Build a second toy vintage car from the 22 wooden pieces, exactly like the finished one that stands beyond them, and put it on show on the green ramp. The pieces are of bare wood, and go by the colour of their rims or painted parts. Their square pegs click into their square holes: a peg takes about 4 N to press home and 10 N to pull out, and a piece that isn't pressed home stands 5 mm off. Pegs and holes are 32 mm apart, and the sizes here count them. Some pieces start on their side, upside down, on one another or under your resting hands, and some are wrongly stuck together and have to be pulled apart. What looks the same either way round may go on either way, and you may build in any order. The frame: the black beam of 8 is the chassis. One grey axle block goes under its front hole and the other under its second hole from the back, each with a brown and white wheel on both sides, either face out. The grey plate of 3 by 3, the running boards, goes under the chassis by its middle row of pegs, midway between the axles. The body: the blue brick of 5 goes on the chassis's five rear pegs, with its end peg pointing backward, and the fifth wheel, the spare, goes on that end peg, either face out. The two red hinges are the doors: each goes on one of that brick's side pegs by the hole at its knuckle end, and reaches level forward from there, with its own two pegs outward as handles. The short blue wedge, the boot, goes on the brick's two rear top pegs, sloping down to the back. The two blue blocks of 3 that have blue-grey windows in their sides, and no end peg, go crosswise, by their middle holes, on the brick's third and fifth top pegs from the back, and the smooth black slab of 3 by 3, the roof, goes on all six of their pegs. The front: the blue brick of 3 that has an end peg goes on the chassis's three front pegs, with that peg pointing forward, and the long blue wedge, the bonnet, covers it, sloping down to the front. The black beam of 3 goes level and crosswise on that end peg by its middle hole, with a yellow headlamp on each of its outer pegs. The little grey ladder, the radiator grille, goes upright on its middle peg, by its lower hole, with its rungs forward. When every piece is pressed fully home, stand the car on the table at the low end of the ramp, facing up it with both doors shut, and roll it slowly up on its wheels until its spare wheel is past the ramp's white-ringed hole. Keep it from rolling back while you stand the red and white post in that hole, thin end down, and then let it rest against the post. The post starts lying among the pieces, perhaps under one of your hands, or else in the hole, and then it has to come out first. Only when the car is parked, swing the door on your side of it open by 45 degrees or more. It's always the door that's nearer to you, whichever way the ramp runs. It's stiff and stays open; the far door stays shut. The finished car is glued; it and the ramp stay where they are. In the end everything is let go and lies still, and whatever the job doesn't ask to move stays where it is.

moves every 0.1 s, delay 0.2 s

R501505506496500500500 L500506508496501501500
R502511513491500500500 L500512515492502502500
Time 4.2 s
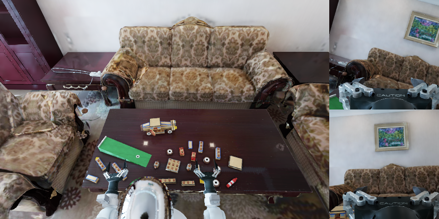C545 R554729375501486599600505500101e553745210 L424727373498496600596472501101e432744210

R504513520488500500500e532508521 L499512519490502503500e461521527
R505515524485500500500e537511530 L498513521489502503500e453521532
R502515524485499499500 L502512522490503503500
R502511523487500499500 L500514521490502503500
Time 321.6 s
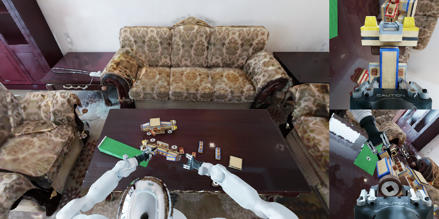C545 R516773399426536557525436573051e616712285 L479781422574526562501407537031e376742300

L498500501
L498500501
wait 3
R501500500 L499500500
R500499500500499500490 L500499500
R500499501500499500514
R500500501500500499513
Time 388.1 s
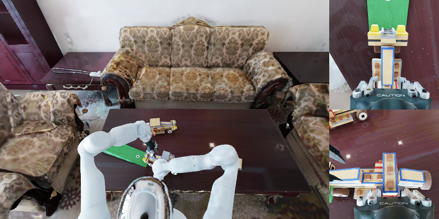C545 R501787392517586547594500465031e571687348 L479782408530595488536500593042e412663355

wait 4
R502501498500501500490
R504502497500502500490
R505502496
R505503496e499490501
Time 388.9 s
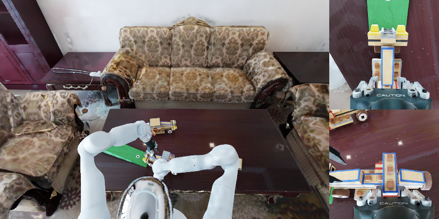C545 R501787392517586548593501464031e571687348 L479782408530595488536500593042e412663355

R503502497e497490502
hold
hold
hold
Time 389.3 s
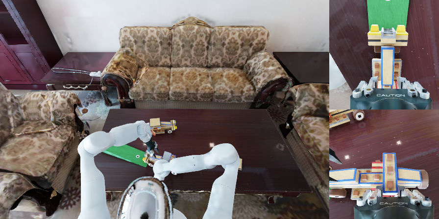C545 R503788391518586547593501463031e571685348 L479782408530595488536500593042e412663355

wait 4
R500501500
R500501499
R500502499
R500503500
R501504500
R501504500
R501503500
R500503501
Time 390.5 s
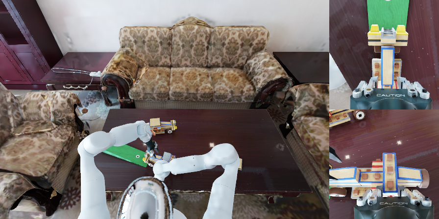C545 R502789391518586547593501464031e571685348 L479783408530595488536500593042e412663355

R500503501
R500502500
Re500496500
Re500496500
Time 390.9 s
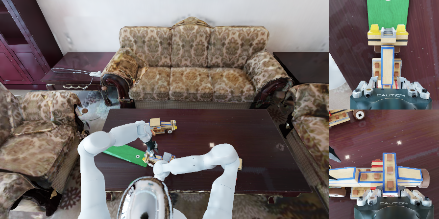C545 R502790391518586547593501464031e570685349 L479783408530595488536500593042e412663355

hold
hold
hold
R501503499
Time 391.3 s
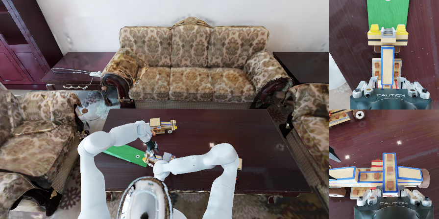C545 R503790391518586547593501463031e570685349 L479783408530595488536500593042e412663355

R501506497499500500490
R501505497
R501505497
R501507497
R501507497
R501505496
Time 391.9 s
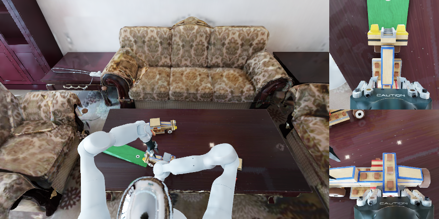C545 R502791391518586547593501463031e570685349 L479783408530595488536500593042e412663355

R501503497
R501503497
R501503497
R501503497
R501503497
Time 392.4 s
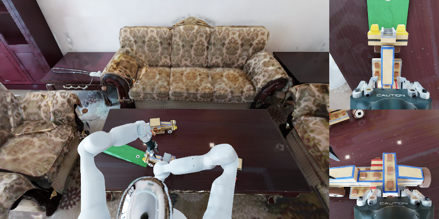C545 R503792391518586547593501463031e570686349 L479783408530595488536500593042e412663355

R501502498
R501502498
R501501499
R501500500
R501501500500500501514
R500501500500500501513
R501501499499500500510
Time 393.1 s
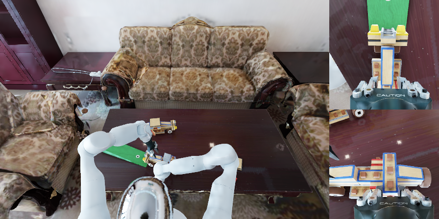C545 R503792391517586547593501464032e570686349 L479783408530595488536500593042e412663355

hold
R500498502
R500498502
R499498502
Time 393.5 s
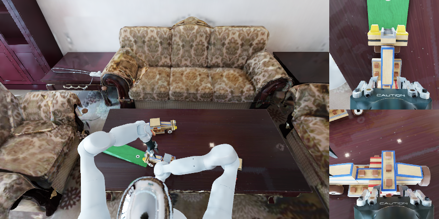C545 R503793390517587546593501464042e570686349 L479783408530595488536500593042e412663355

R498488496
R496479490
R501474484501500500507
R509475480500499500507
R529481474
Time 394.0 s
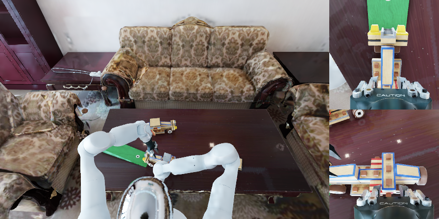C545 R503787387518587546593501463043e572683348 L479783408530595488536500593042e412663355

R546485471500497500500
R557491472500497500500
R559493475499497500500
R562498485499497500500
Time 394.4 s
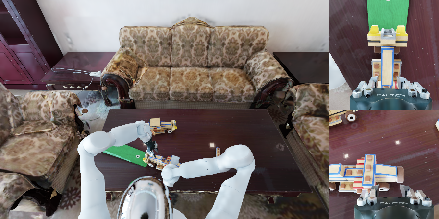C545 R517780378517587547594501465049e586676339 L479783408530595488536500593042e412663355

R563502495500497500500
R564506505500498500500
R563509511499498500500e536508436
R564511519500499500500e527512445
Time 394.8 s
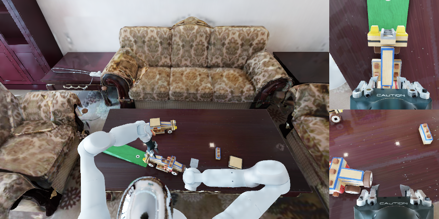C545 R542779375514587548596501471049e608673316 L479783408530595488536500593042e412663355

R562514523500500500500
R559516529500499499500
R557517535500499499500
R554519540500499499500
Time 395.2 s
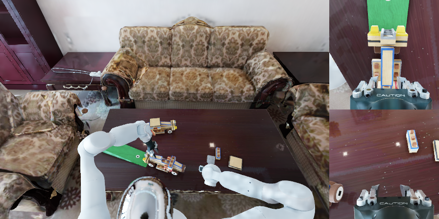C545 R566784383511587548597501475049e619675296 L479783408530595488536500593042e412663355

R552521543500499499500e497510510
R549522541500499499500e496512515
R547521539500499500500
R536518531
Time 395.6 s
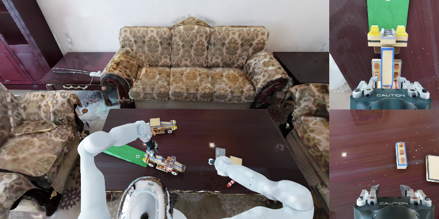C545 R586792399510587549598501479049e618677297 L479783408530595488536500593042e412663355

R528516524
R514517515
R508517510
R503511504
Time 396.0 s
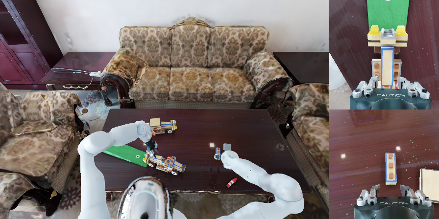C545 R598799411509587549598502479049e615680304 L479783408530595488536500593042e412663355

R501504501
hold
hold
hold
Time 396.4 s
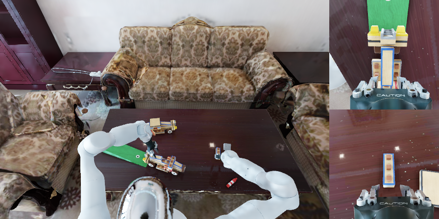C545 R599802413510587549598501479049e614682308 L479783408530595488536500593042e412663355

hold
R500510505500499499500
R500518510
R501514506
R504511505
R503512507
